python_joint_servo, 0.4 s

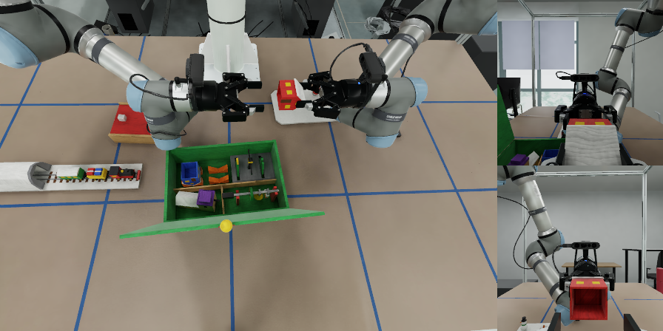R joints 30 -44 61 30 109 21, 411 84 270, 1 100 0, 100 -1 0, 74. L joints -41 -114 -73 -225 -117 -30, 409 179 272, -1 -100 -3, -100 1 0, 57. Camera 804 7 707, -41 7 -91, 6 100 5
right.servo_j([0.516, -0.765, 1.073, 0.523, 1.908, 0.360])
right.gripper.move(0.074)
left.servo_j([-0.708, -1.990, -1.273, -3.927, -2.050, -0.517])
left.gripper.move(0.057)

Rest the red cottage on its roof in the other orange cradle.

left.servo_j([-0.703, -2.006, -1.250, -3.946, -2.040, -0.519])
left.gripper.move(0.017)
